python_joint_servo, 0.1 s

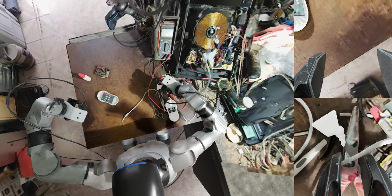R joints -29 -69 14 -20 53 69 26, 280 -199 15, 37 32 -87, 65 -76 0, 17. L joints -121 76 -127 28 -37 -41 -87, 272 241 102, -12 -13 -98, -80 60 2, 54. Camera 199 -59 705, 8 -3 -100, -26 -96 1
right.servo_j([-0.505, -1.198, 0.246, -0.341, 0.923, 1.207, 0.456])
right.gripper.move(0.017)
left.servo_j([-2.104, 1.333, -2.224, 0.484, -0.643, -0.716, -1.522])
left.gripper.move(0.054)

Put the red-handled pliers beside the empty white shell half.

right.servo_j([-0.551, -1.221, 0.210, -0.356, 0.974, 1.273, 0.465])
right.gripper.move(0.000)
